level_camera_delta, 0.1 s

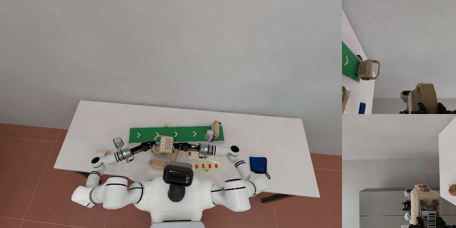R 7 1089 401, -99 0 12, 0 100 -2, 25. L -121 1091 418, 93 -1 37, -1 -100 1, 22. Camera 1398, -2 87 49, 100 2 0

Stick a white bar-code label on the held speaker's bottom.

R496501500500500500489 L500500500500500500478
